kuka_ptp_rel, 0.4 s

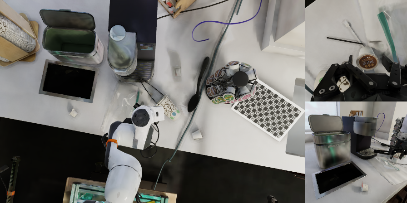R joints -11 7 3 -141 -7 156 28, 509 -74 36, 12 -6 -99, 50 86 1, 75. Camera 442 -100 1526, 9 1 -100, 16 -99 1

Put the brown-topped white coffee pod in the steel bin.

PTP_REL {A1 -0.08, A2 -0.07, A3 0.01, A4 -0.04, A5 0.11, A6 -0.03, A7 -0.19}
GRIP(71.7)
